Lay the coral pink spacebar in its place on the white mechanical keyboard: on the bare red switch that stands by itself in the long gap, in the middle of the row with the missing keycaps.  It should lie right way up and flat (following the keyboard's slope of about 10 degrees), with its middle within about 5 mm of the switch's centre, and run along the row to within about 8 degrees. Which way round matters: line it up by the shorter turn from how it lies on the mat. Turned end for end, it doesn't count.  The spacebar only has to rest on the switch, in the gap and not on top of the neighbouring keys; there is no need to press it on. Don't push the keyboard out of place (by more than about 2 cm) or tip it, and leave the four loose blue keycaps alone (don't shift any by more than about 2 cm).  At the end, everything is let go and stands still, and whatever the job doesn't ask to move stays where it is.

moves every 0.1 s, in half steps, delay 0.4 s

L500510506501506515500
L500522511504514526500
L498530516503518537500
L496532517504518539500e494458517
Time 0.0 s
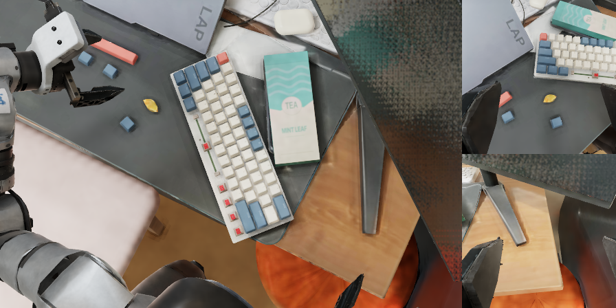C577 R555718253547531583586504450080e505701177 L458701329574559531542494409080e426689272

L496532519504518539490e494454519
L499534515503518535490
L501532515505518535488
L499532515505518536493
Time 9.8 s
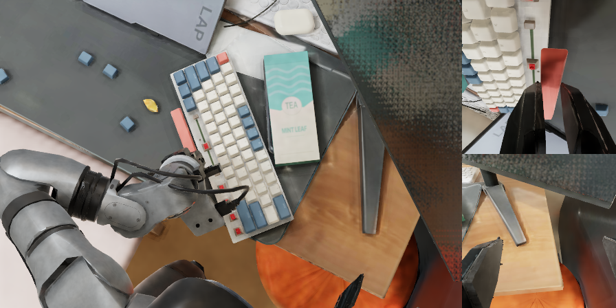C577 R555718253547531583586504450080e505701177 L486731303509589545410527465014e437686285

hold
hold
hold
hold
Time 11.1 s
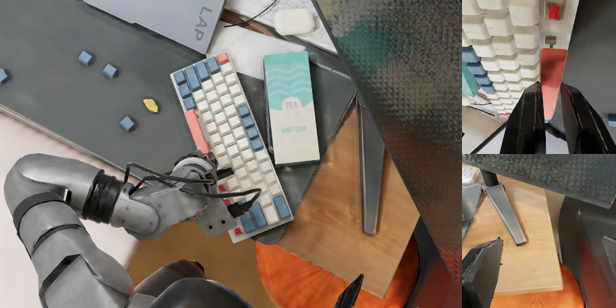C577 R555718253547531583586504450080e505701177 L492733303511588547411530466014e441691285

L503514503e510496509
L498512501
L493510498
L497506497
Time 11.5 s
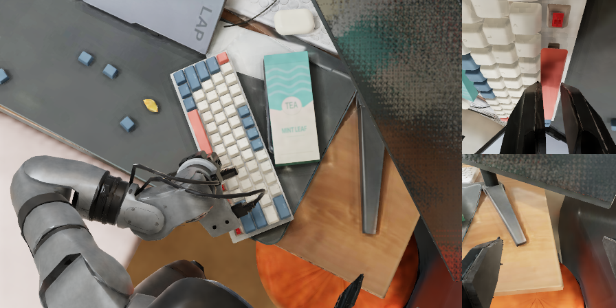C577 R555718253547531583586504450080e505701177 L493735303511587547410529467014e442692285

L496504500
L496504500
hold
hold
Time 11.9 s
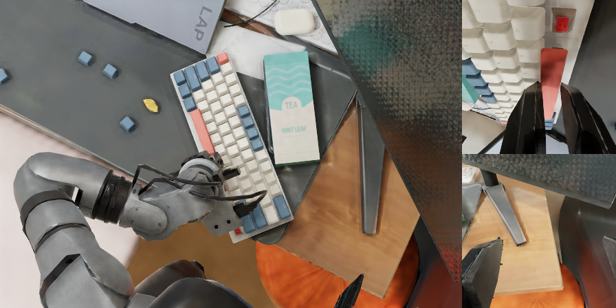C577 R555718253547531583586504450080e505701177 L493736303511587548410530467014e443692286

hold
hold
L500500500500500500514
hold
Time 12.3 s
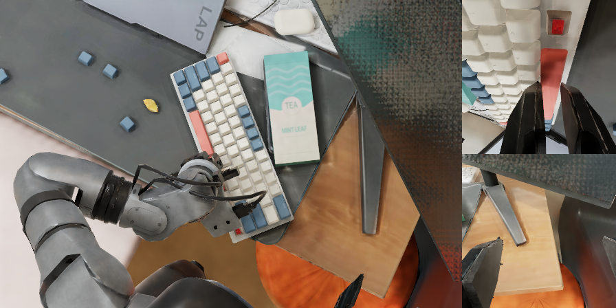C577 R555718253547531583586504450080e505701177 L493737303510588547410529467014e443692286

L500498500500500500496
L500498500500500500491
L500500500500500500495
hold
hold
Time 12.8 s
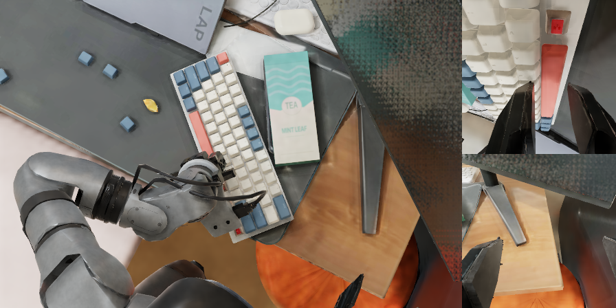C577 R555718253547531583586504450080e505701177 L493737303510588547410528467024e443692286

hold
L499488498
L497474497
L494454496
L494442496
L493436494499500498523
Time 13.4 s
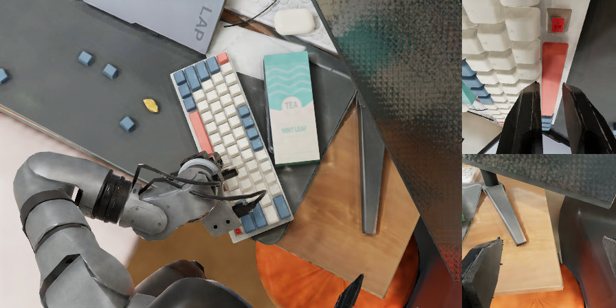C577 R555718253547531583586504450080e505701177 L492736303510588547410528467017e443691286

L495436491499500498523
L498458494499500498513
L495488491
L493510488494500502500
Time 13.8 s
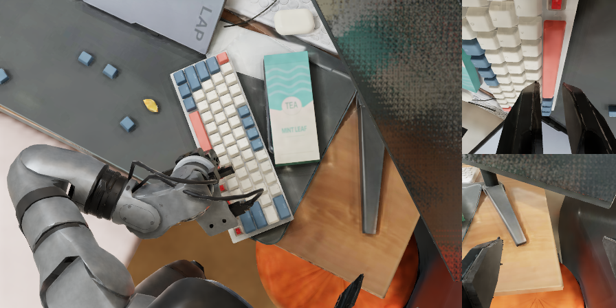C577 R555718253547531583586504450080e505701177 L491729303509588547410528467022e442688288

L497504497
hold
hold
hold
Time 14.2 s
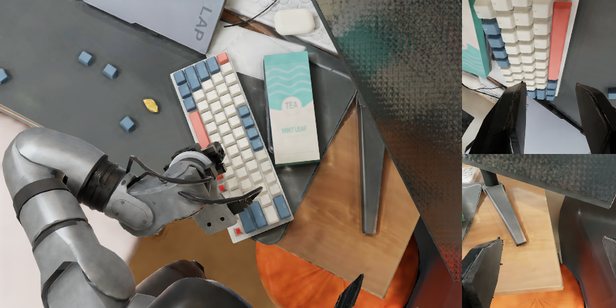C577 R555718253547531583586504450080e505701177 L491722303510587548410529467039e443682291

hold
hold
hold
hold
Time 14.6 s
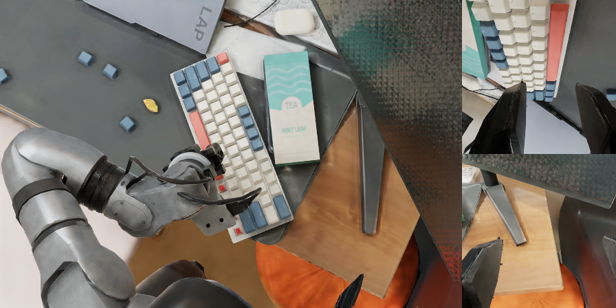C577 R555718253547531583586504450080e505701177 L491722302510587547410529467039e442682291

hold
hold
hold
hold
